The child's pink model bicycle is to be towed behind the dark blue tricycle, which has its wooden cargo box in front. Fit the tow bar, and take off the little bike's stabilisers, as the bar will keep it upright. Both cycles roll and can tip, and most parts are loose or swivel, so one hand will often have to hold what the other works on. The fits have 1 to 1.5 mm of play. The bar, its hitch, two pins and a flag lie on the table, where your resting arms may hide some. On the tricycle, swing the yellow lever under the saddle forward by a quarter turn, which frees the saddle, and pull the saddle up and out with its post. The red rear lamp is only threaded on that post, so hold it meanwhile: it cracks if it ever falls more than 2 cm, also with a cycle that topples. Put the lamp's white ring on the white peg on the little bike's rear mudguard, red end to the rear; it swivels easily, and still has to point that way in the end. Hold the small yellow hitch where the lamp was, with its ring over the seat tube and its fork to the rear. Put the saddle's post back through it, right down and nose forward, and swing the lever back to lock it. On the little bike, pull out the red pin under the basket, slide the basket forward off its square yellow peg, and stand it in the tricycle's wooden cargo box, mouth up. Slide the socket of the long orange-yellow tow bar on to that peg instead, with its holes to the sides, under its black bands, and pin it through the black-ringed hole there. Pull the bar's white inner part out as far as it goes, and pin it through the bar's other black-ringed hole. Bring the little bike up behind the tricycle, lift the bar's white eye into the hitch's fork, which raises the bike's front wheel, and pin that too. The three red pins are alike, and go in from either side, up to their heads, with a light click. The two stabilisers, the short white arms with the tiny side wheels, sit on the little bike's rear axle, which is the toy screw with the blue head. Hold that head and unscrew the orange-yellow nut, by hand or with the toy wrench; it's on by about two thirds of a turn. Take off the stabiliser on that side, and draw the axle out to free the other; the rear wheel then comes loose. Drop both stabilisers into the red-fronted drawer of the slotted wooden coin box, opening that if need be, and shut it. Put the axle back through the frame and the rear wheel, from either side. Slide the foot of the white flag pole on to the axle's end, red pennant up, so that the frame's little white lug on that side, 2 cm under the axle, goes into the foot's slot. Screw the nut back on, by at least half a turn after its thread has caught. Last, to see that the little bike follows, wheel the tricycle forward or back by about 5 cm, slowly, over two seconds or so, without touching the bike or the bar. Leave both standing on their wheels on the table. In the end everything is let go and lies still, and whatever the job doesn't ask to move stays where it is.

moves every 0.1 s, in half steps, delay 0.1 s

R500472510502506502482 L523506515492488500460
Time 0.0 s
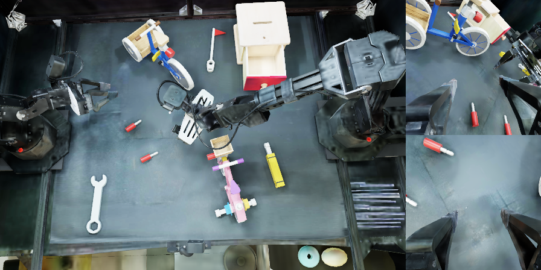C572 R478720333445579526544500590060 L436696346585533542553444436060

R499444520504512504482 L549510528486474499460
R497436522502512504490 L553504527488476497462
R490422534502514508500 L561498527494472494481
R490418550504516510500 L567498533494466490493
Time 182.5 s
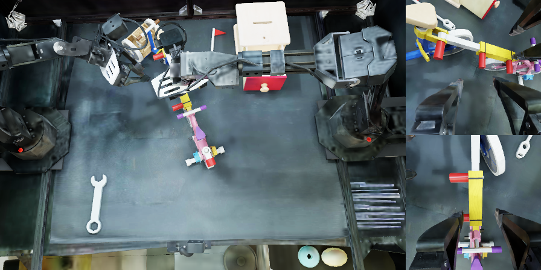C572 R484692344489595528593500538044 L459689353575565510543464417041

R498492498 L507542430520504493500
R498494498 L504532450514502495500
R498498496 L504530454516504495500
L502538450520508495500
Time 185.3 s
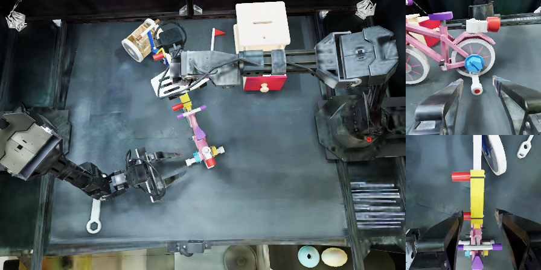C572 R483690343488595528592501538044 L484718299594508533533508406041

L518496511501494486500
L516494511501494488500
L510496508500496492500
L504494506
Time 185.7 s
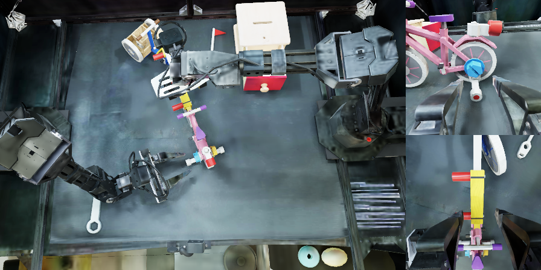C572 R483690343488595528592501538044 L487718300593501536536507407041

L502496508
L502496506
L502496506
L502498506
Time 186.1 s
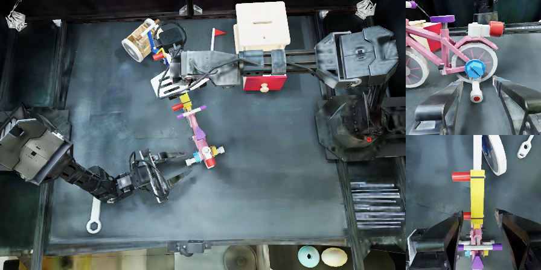C572 R483690343487595528592501538044 L487718300593500537537506407041

hold
hold
hold
hold
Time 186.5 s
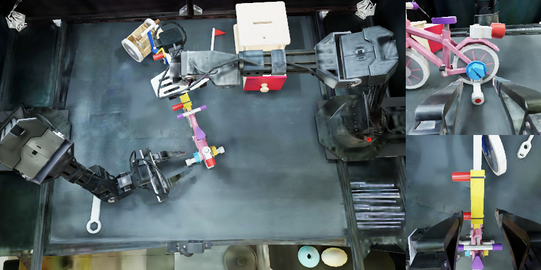C572 R483690343487595528592501538044 L487717301593500537537506407041

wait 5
L502500504490502496500
L508502504478502493500
L514500509480500493500
L516502509486500495500
L518500505492502496500
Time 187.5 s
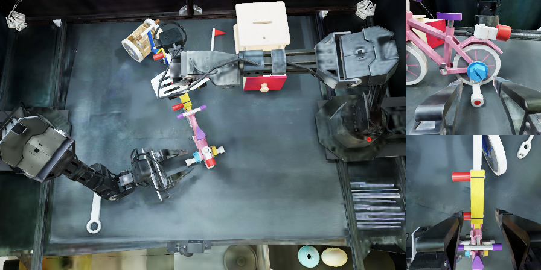C572 R483690343487595528592501538044 L488718302593500537537495407041

L520498501494502498500
L520496501
L520496503
L516496501
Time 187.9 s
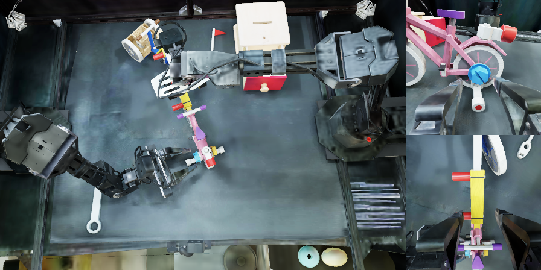C572 R483690343487595528592501538044 L491718303593500536536492407041

L512496499
L508496494
L506496494
L504498494
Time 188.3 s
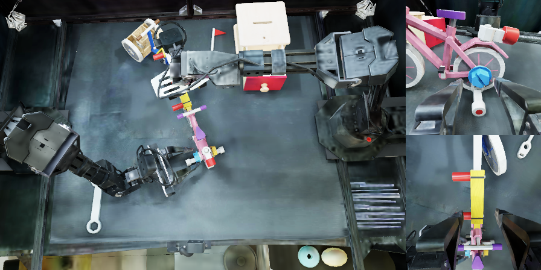C572 R483690343487595528592501538044 L492718304593500536536491407041

L504498494
L502498498
L502498496
hold
hold
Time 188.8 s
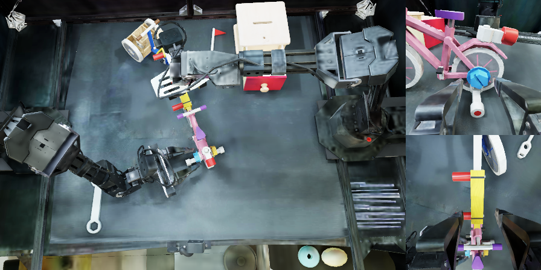C572 R483690343487595528592501538044 L492718303593500536536491407041

hold
R500486500503488512500 L500500498500500500460
R500468498505476524500 L500500498500500500460
R502458494507470530500 L502478494500498500472
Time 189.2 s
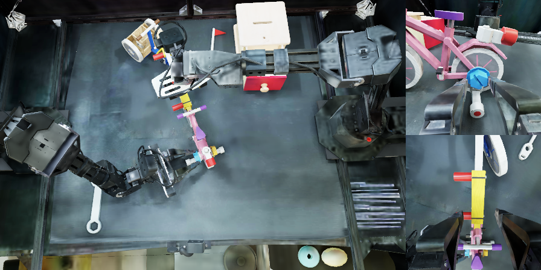C572 R483689343483594528591505542044 L493718303593500536536491407026

R506458492509468530500 L502458490500498502477
R511466488509468530500 L505448488512498507477
R513468487509466530500 L507444488524498511477
R517470483511466531500 L504458492533498514490
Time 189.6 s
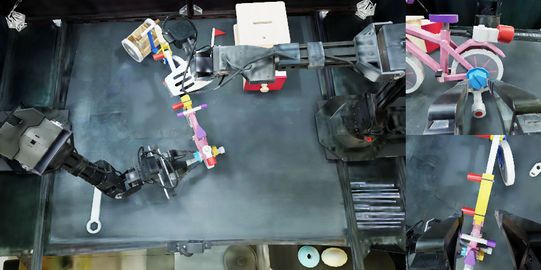C572 R484680342459587527579519559044 L493714302593503537537500407023

R519474479511466531500 L504468494535498512490
R523480475513466531500 L506476498537498512490
R525486473513468529500 L506474496538498510490
R529494471513468527500 L504478498537500512490
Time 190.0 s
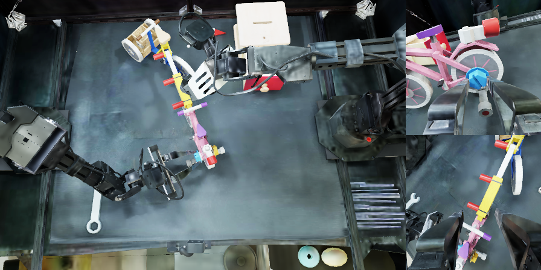C572 R487674339438575522561528575044 L493712302592504539536528411023

R531502469513466527500 L504480498537500512490
R536508468513466529500 L504480498522500505490
R540516466511468529500 L504482498508500498490
R544526464505472530500 L502484500
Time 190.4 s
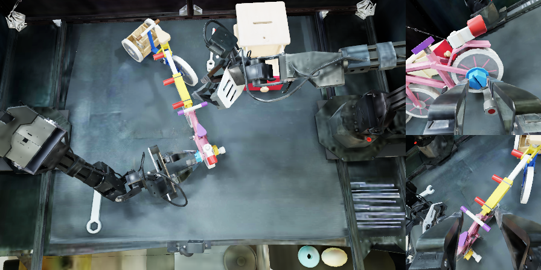C572 R493671333421560514538530587044 L493712302592504539532548418023

R546534460496474532500 L502484498
R550546458492474534500 L504484498498500494490
R552556460488476533500 L502484498
R552568464495474530500 L502486500
